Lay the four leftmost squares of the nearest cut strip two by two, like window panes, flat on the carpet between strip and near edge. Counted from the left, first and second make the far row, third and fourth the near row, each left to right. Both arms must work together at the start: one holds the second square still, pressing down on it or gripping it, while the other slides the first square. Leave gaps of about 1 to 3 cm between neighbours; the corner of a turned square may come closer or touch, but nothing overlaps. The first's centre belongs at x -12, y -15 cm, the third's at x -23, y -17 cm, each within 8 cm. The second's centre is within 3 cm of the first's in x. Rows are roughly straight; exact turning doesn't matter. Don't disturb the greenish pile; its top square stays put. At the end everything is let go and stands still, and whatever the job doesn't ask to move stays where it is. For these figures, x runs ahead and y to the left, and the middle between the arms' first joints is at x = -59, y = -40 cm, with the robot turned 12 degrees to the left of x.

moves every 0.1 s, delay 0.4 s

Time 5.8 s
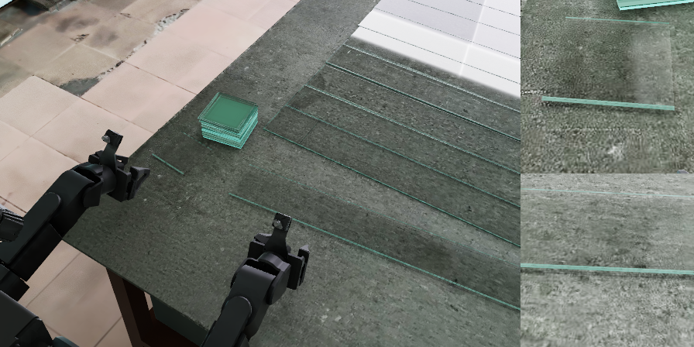C548 R516741427538545581591498458054e474735316 L436741477548546574584501445054e363735383

R485507525497496503500 L508506514
R485506524497496502487 L508506513497501501486
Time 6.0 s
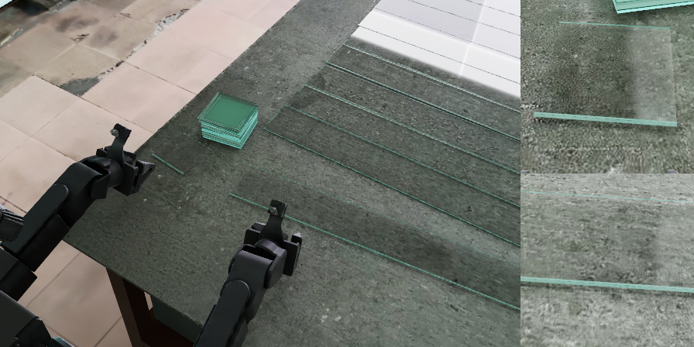C548 R513742435535547581592498462048e476734322 L439742481548548573583501444047e365734388

R485509529496496502487e512487526 L510509515496502502486
R482508539496495502493e514482535 L513507522496502502494
